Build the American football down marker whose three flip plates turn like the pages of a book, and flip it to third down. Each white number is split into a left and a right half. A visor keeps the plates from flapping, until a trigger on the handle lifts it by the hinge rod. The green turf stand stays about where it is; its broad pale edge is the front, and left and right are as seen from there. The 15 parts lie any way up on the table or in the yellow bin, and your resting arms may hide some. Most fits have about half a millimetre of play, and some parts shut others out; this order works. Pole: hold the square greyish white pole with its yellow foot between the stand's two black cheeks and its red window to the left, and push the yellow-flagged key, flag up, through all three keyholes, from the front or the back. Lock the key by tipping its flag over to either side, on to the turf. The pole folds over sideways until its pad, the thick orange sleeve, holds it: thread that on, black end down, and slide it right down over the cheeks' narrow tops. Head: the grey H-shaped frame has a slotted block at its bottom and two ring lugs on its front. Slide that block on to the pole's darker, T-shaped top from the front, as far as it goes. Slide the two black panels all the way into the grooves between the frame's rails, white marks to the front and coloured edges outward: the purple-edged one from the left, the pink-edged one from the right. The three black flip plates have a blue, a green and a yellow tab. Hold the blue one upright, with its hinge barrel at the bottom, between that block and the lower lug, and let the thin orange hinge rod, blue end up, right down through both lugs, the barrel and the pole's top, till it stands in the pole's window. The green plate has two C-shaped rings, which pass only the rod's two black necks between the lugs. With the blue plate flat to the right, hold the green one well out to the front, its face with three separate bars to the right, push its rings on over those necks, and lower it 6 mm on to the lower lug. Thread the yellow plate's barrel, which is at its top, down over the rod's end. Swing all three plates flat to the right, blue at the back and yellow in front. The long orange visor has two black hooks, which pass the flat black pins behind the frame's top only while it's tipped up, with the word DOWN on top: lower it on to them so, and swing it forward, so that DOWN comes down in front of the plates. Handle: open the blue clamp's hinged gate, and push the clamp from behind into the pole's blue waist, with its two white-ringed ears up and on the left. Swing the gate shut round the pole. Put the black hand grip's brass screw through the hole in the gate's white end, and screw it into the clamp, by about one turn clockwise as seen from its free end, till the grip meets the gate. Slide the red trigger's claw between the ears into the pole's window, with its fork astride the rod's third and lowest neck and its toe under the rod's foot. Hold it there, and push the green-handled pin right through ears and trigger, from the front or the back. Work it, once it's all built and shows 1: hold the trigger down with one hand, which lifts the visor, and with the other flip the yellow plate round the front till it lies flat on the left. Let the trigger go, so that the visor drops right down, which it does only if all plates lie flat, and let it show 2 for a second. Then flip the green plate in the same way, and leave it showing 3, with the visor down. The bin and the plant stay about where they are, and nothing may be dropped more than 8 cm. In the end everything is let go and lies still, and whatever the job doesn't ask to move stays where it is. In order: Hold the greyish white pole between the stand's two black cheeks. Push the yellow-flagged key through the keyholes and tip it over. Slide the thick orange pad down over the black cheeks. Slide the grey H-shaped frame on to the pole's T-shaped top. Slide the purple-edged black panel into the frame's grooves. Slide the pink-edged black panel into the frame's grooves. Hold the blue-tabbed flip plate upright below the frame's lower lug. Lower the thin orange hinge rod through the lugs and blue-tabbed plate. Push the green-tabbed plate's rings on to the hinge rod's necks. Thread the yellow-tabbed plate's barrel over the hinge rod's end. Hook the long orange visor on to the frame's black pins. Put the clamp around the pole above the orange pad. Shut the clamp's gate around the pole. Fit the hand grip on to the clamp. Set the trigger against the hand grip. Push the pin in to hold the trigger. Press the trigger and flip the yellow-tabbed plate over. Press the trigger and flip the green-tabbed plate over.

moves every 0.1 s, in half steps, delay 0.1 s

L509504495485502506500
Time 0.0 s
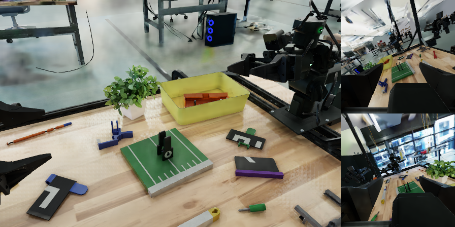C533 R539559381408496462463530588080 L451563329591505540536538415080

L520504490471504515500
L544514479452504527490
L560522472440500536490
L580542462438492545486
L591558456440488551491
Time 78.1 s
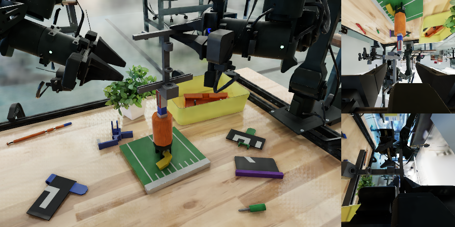C533 R501532366406501534500400501008 L478553366591541507492500600063

R501502502
R502502501
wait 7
R499500502
R498500507500498500493
R494500508
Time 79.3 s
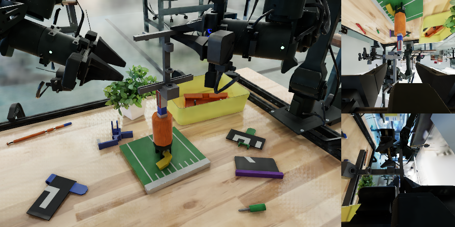C533 R501532366406501533500400501008 L478553366591541507492500600063

R494500508
R496500507
R496498507
R494500508
R496500507
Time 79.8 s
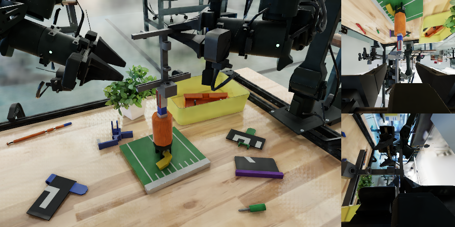C533 R500532368406501533500400501008 L478553366591541507492500600063

R496500507
R494500508
R493500510
R496500507
R496500507
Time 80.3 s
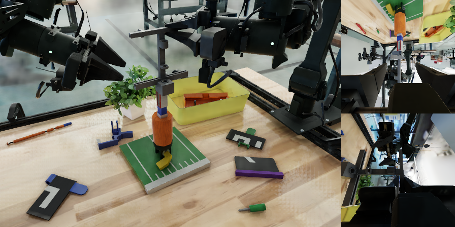C533 R498532371406501533500400501008 L478553366591541507492500600063

R494500508
R495500510
R494500508
R494502508
R495500510
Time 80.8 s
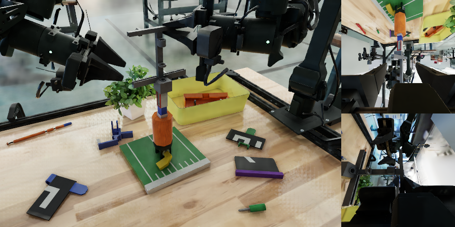C533 R497532372406501533500400501008 L478553366591541507492500600063

R495500510
R496502507
R497502505
hold
hold
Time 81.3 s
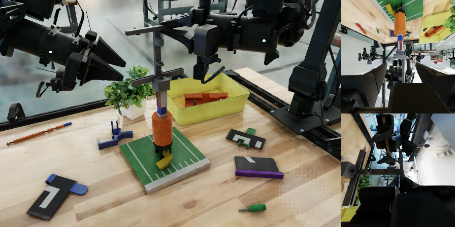C533 R496532374405501532500400501008 L478553366591541507492500600063

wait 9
R499500498
hold
R501500498500498500517
R501498498500498500517
R500500500500500500514
hold
